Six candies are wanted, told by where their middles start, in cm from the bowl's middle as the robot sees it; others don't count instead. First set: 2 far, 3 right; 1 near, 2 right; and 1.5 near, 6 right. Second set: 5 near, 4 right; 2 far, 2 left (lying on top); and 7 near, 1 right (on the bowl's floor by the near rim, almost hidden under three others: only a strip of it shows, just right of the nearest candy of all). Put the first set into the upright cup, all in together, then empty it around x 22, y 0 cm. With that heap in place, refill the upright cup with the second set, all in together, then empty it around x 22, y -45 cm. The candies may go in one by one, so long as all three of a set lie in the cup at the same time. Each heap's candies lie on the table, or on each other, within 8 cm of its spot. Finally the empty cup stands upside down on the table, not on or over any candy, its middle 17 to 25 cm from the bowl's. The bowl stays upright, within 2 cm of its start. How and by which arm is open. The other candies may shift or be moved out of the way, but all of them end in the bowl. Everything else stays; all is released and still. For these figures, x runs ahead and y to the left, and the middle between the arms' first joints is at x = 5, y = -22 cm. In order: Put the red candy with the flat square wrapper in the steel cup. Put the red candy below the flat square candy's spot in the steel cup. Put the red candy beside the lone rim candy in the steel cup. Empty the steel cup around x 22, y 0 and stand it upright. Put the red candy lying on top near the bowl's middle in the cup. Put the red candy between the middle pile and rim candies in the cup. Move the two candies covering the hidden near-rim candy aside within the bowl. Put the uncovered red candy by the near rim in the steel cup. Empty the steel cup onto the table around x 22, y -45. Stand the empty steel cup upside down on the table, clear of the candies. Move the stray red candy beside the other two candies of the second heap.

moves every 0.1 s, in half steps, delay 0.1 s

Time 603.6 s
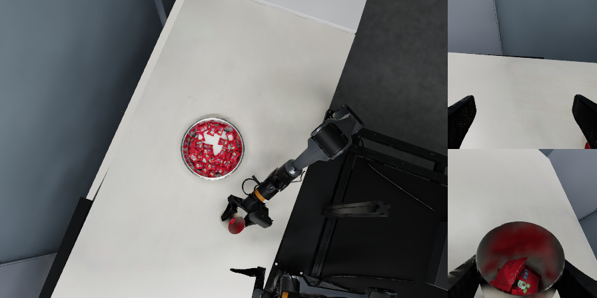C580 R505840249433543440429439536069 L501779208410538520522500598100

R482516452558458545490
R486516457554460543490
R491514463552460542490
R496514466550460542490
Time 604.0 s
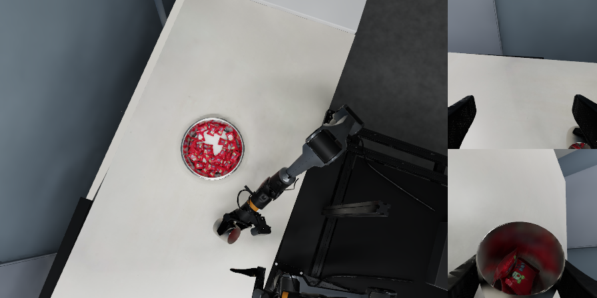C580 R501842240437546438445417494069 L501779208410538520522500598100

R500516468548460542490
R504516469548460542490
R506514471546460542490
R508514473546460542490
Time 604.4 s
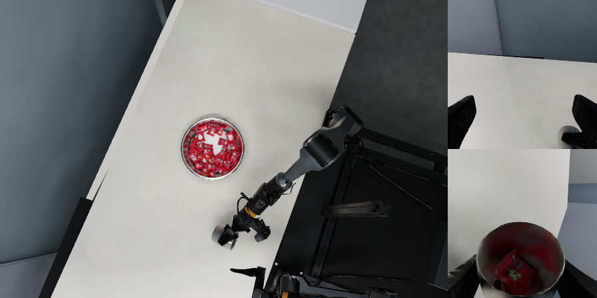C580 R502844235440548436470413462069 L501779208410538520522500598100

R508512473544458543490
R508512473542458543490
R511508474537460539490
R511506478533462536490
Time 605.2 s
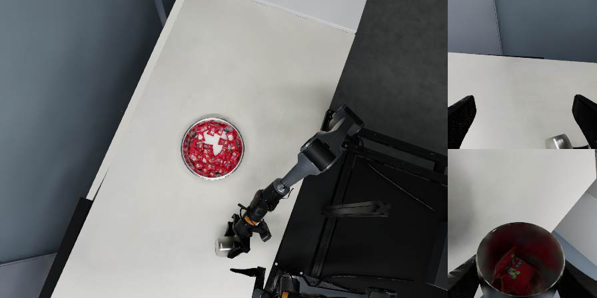C580 R504847228449550430526431432069 L501779208410538520522500598100

R515498476521462534490
R515494476519462534490
R515494476517462534490
R513494476517464534490
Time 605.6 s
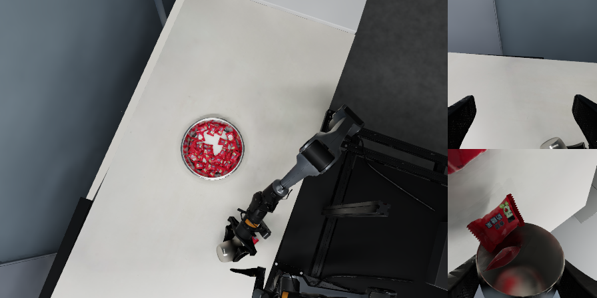C580 R506846226454550426547443432069 L501779208410538520522500598100

R515496478514462532490
R515496480512462533490
R518494482510460531490
R518494482508462529490
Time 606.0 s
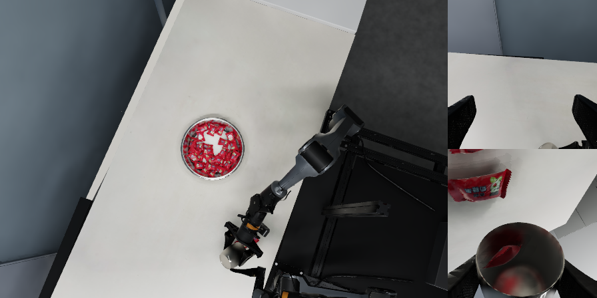C580 R509846222462549421569458441069 L501779208410538520522500598100

R516494486503462526490
R515494490501462524490
R513494492499462522490
R515492494497460521490
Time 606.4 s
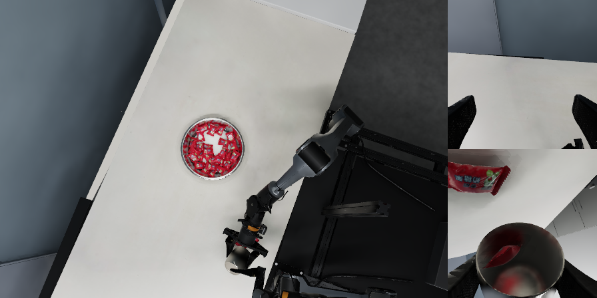C580 R512845218474545415585469457069 L501779208410538520522500598100

R518492496494460519490
R518490496492460517490
R518490498492462515490
R516490498490462513490
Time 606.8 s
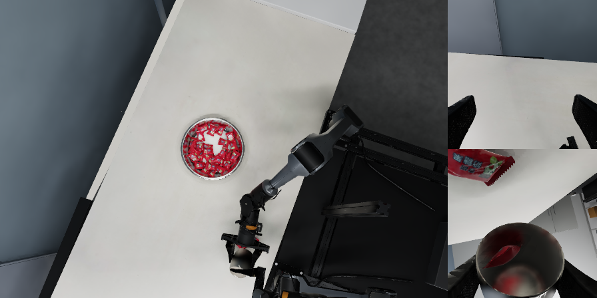C580 R515843216489540409595476478069 L501779208410538520522500598100

R514490500489468511490
R510490503491472509490
R509490505489476506490
R507488505488476504490
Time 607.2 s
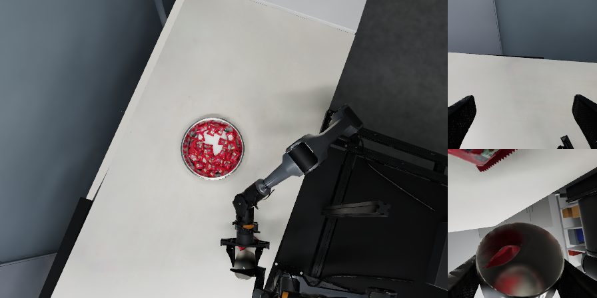C580 R518841215505533406598481499069 L501779208410538520522500598100

R505486507486478502490
R505484509484478500490
R505484509484480500490
R505484509484480500490
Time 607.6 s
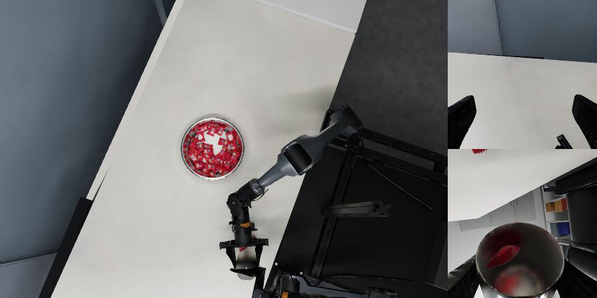C580 R519839215515526405598482511069 L501779208410538520522500598100

R501490510490488499490
R499496508494494501490
R495500509
R495500507
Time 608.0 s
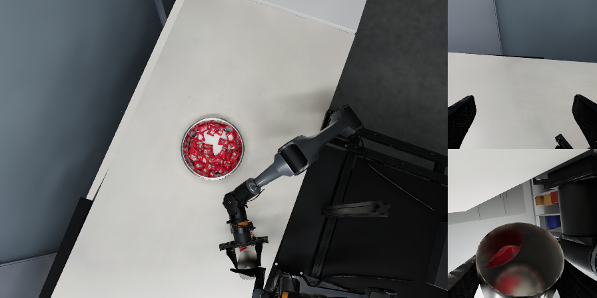C580 R520837215522521405597482518069 L501779208410538520522500598100

R495500507
R493500507
R495500505
R497502504
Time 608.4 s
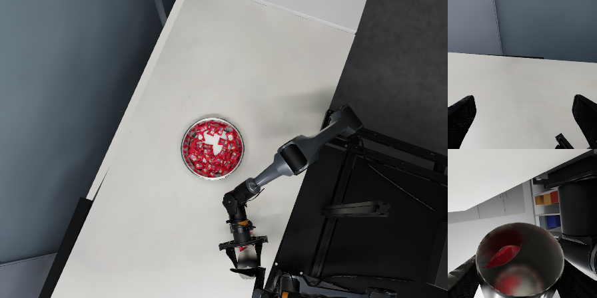C580 R520837216522520405597483518069 L501779208410538520522500598100

hold
hold
hold
hold
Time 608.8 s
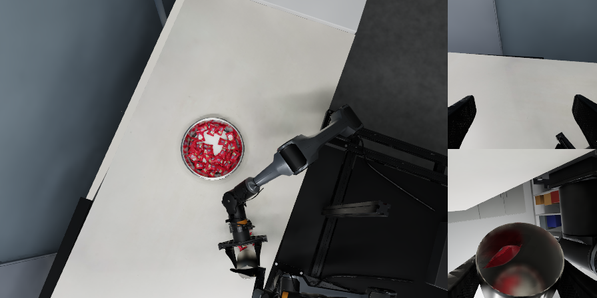C580 R520837216522520405597483519069 L501779208410538520522500598100

R508502515498506482490
R516502532496512466490
R510498513493508475490
R496488482489502493490
R495480491492502499490
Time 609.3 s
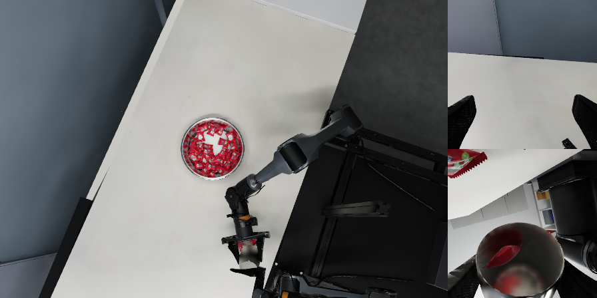C580 R521839219521516404595472516069 L501779208410538520522500598100

R504486512499504494490
R506494501499500496490
R499490480495498505490
R496486484495498505490
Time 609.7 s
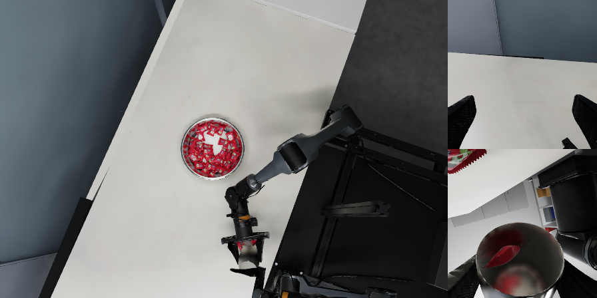C580 R521838219520515403595472515069 L501779208410538520522500598100

R504490497498500498490
R506496503
R508496501
R506490497
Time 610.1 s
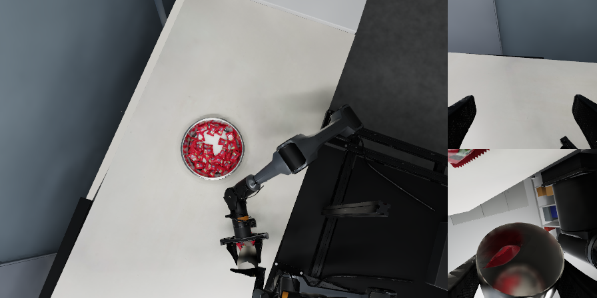C580 R521839219520515403595472515069 L501779208410538520522500598100

R504488497
R504488497
R503488496
R503490496
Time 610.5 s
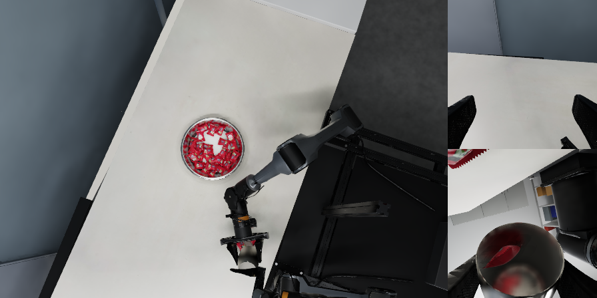C580 R521838219520515403595472515069 L501779208410538520522500598100

R502494498
hold
hold
hold
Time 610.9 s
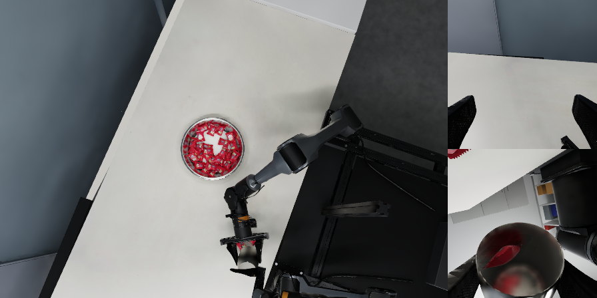C580 R521837219520514403595472515069 L501779208410538520522500598100

hold
R509492537507506491490
R518484574512512484490
R502486512500502500490
R474492437487492522490
R485500478495498509490
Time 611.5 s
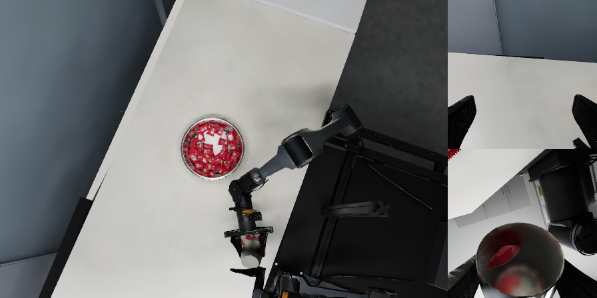C580 R522834223519515403594469513069 L501779208410538520522500598100

R516508556512510484490
R509516523507504493490
R476510453492494515490
R472508443490492519490
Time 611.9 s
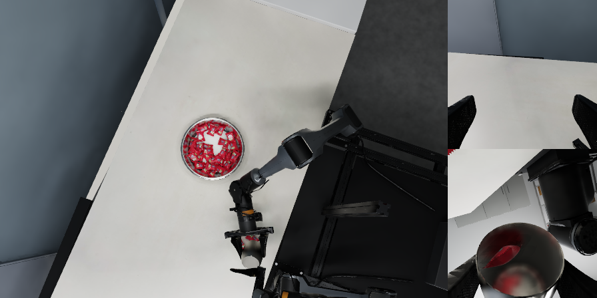C580 R521834221519514403595471514069 L501779208410538520522500598100

R492516473499496506490
R504522499
R501520504
R499518504
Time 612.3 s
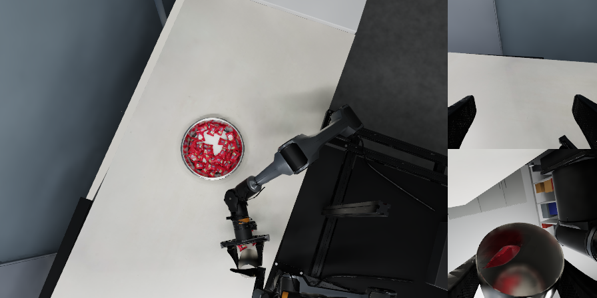C580 R521834217521512403595474517069 L501779208410538520522500598100

R496516503
R496516503
R496514503
R496514503
R496512503
R496510503
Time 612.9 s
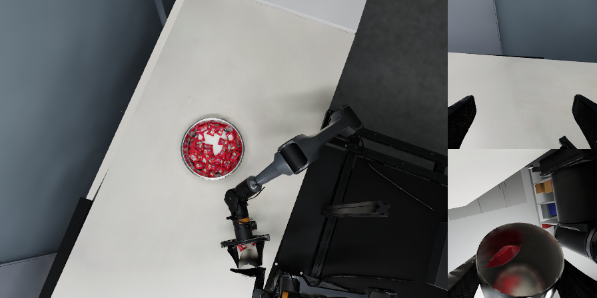C580 R522836217521513403595474517069 L501779208410538520522500598100

R496506503
R496502501
hold
hold
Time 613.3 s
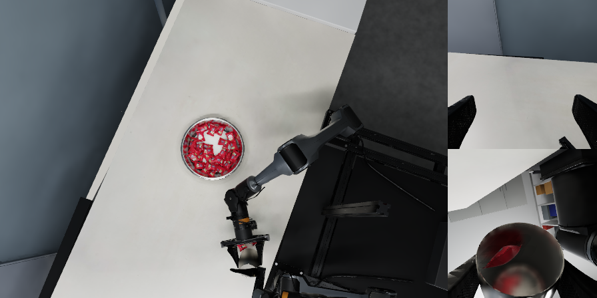C580 R521836217521514403595473516069 L501779208410538520522500598100

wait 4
R490502501507516495490
R480504505515534488490
R467506506524554485490
R458500505528566482490
R456498506528570480490
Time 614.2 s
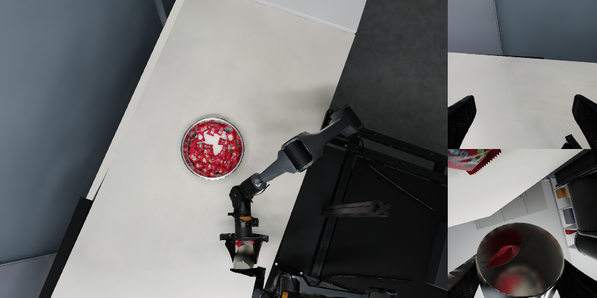C580 R516840220498527404594467488069 L501779208410538520522500598100

R457500508525572477490
R460502515515572464490
R465502523504572453490
R472500530488570443490
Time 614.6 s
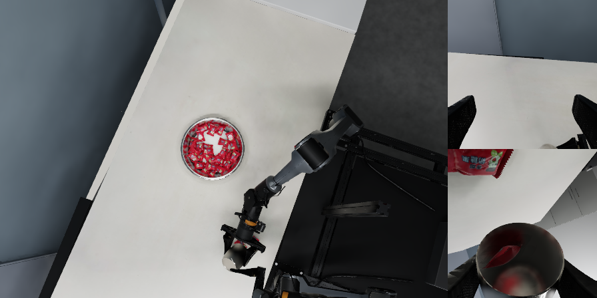C580 R509841222469540414578459453069 L501779208410538520522500598100

R476500533478568440490
R480498535470566437490
R482496533464564438490
R486492532460562439490
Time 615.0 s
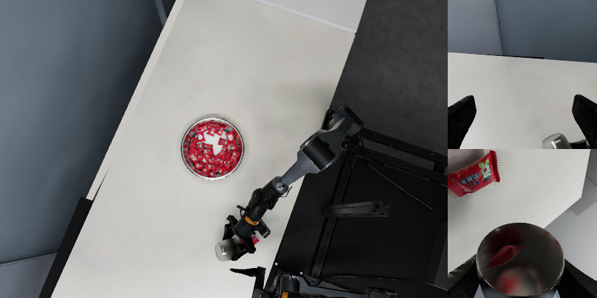C580 R505843228451546426537435434069 L501779208410538520522500598100

R488490530456558439490
R492488531450556440490
R496486531446554441490
R498484529444552441490
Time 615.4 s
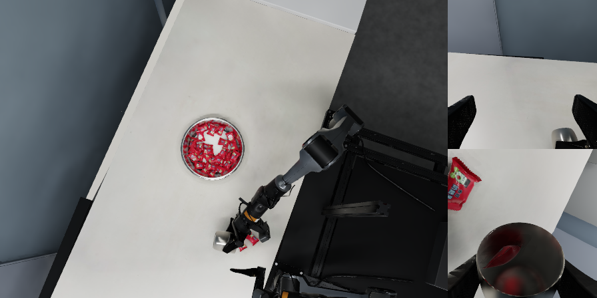C580 R502844234442549435484415450069 L501779208410538520522500598100

R497478527440552443490
R497472525436550446490
R499468522435550448490
R506466517432548446490
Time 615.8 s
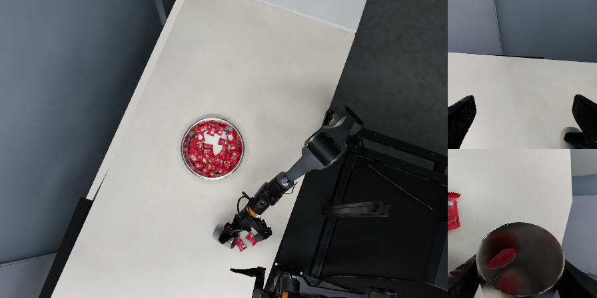C580 R502843239439550439446417486069 L501779208410538520522500598100

R510464511430546447490
R517460504428544447490
R520458499429542449490
R526456497429538449490
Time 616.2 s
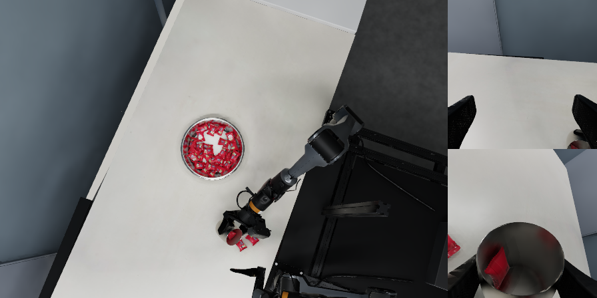C580 R503840241437548439427436525069 L501779208410538520522500598100

R527456492429536449490
R527460490438530458490
R523464491449524466490
R515470492467512482490
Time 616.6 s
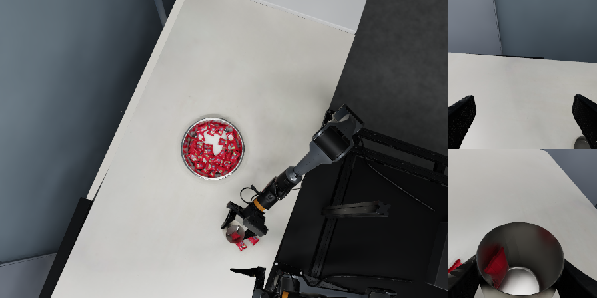C580 R507836242436545438424476561069 L501779208410538520522500598100

R509476493481504494490
R507478491490500501490
R507480491495498505490
R507480491497498506490
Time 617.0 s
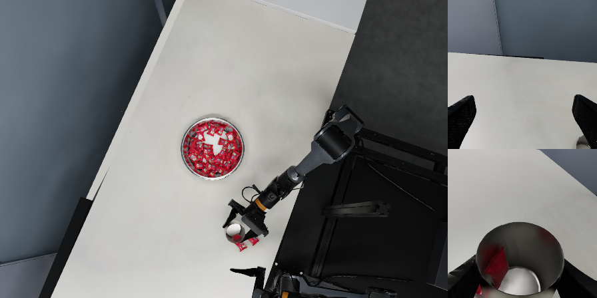C580 R507835242436545438426483565069 L501779208410538520522500598100

R505480491497498506490
R505484493497498504490
R503490496
R502496498
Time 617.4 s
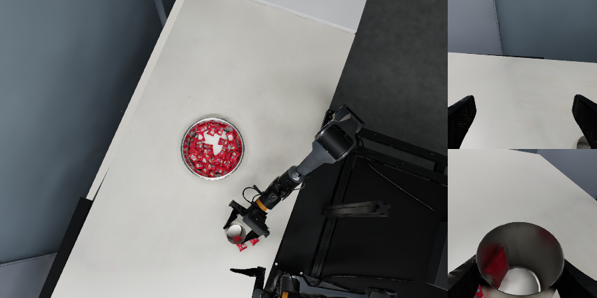C580 R507833241435542437426483565069 L501779208410538520522500598100

hold
hold
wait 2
R494506501514492512490
R488512500527486525490
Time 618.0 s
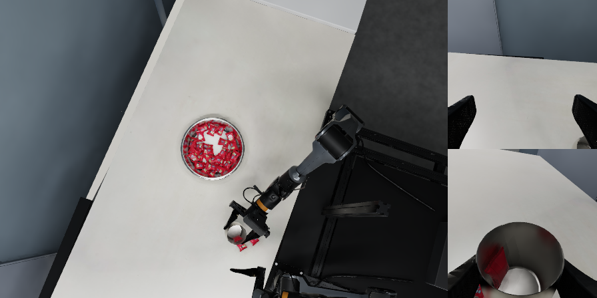C580 R508833241435542436425481564069 L501779208410538520522500598100

R482520500545476538490
R477528497557470547490
R474536499565466550490
R470542504567464552490
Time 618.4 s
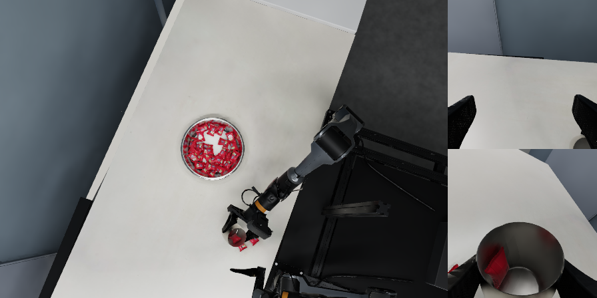C580 R506834239435542436424454547069 L501779208410538520522500598100

R472542502567462552490
R476540499565462552490
R481536494563462548490
R487532492559462547490
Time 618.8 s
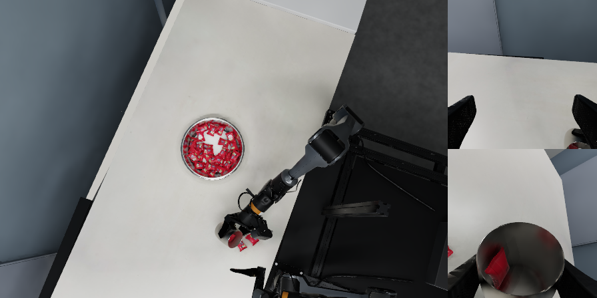C580 R503839238437545437440420504069 L501779208410538520522500598100

R490530489556462545490
R492528487554462543490
R496526482554460543490
R501524478552458544490
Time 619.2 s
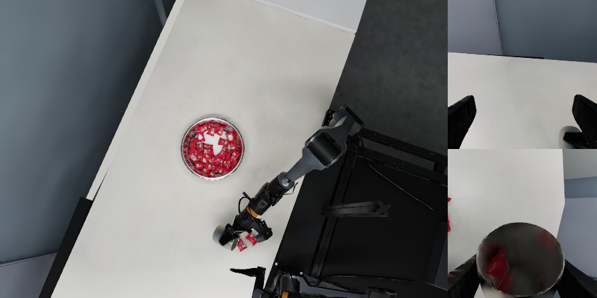C580 R502842235439547436465412469069 L501779208410538520522500598100

R505524475552458544490
R507524475550458544490
R509522475546460540490
R511520476539460537490
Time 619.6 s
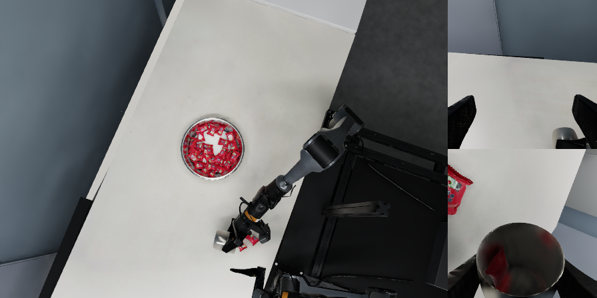C580 R503843232442548434493416445069 L501779208410538520522500598100

R511516478535462534490
R512516480530464532490
R512514480529464533490
R512512480527464533490
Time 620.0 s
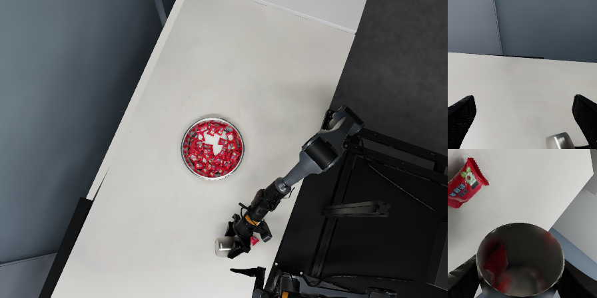C580 R505843228448548429526430433069 L501779208410538520522500598100

R513510478525464533490
R513508476525464535490
R513508476523462535490
R513506476521462536490
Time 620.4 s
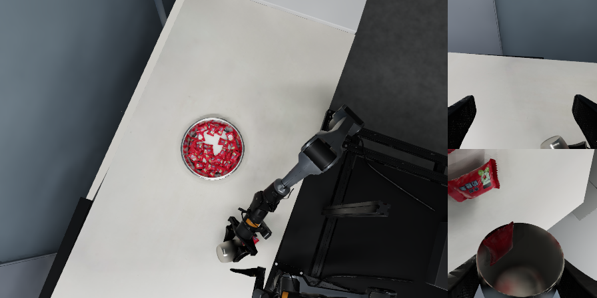C580 R507844225454548425551445433069 L501779208410538520522500598100

R513506478519460534490
R514506480516460532490
R516506482512460531490
R514506484510462529490
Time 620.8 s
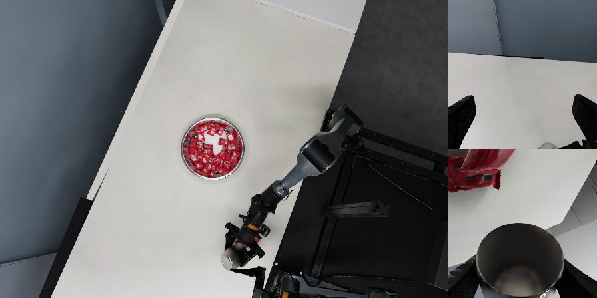C580 R511843220465547419574461445069 L501779208410538520522500598100

R511504490505464526490
R509504493503464522490
R509504495499462520490
R512504496496460519490
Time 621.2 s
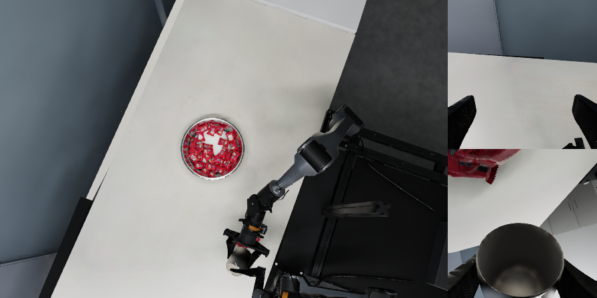C580 R514842218477543412589472463069 L501779208410538520522500598100

R514502496494460517490
R514502498494460515490
R512500498494462513490
R508502501491466511490
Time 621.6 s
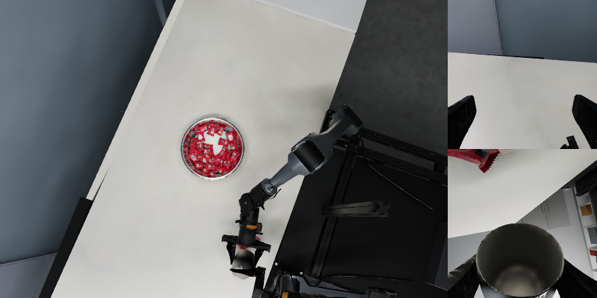C580 R517840216493537407596478484069 L501779208410538520522500598100

R506502503491470507490
R505502505491474505490
R503500508488476504490
R501498508488478502490
